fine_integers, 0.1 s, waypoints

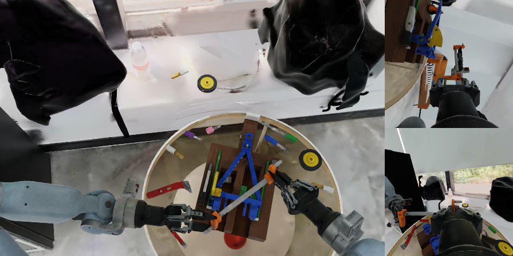R 474 -58 293, 46 85 -26, 86 -50 -11, 9. L 303 35 265, 26 -96 5, 20 11 97, 63. Camera 129 17 1232, 37 15 -92, 39 -92 0
47404,-5818,29322,-18345,-9521,-13166,888,30305,3466,26541,14712,3706,300,6271

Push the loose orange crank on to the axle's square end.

47399,-5812,29321,-18473,-9412,-13178,0,29642,3812,26660,14698,3696,284,2158
